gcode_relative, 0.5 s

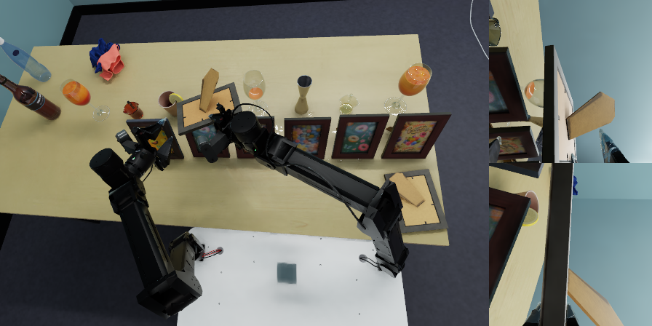R 357 209 266, 57 76 -30, 27 17 95, 13. L 319 344 265, 89 -39 -25, 27 1 96, 68. Camera -14 11 943, 33 14 -93, 5 -99 -13

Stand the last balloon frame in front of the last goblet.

T1 G91 G1 X2.9 Y1.1 Z-1.5 A0.0 B0.2 C-0.6 S0.0
T2 G91 G1 X20.9 Y-21.9 Z-4.1 A-1.2 B0.6 C0.3 S67.9
